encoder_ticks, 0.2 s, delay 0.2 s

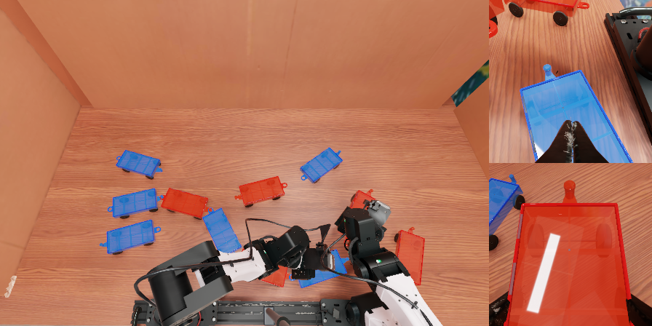R joints 15 50 23 -23 29 37, 256 -273 117, 67 -34 -66, -52 -85 -9, 71. L joints -63 101 38 24 28 21, 125 -157 73, -9 -84 -54, -99 10 0, 0. Camera 17 54 890, 48 2 -88, 1 -100 -2
2215,2611,2315,1786,2378,2471,71,1335,3194,2485,2321,2362,2288,0

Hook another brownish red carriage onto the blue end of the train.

2153,2514,2229,1803,2321,2411,58,1330,3200,2484,2329,2356,2287,0
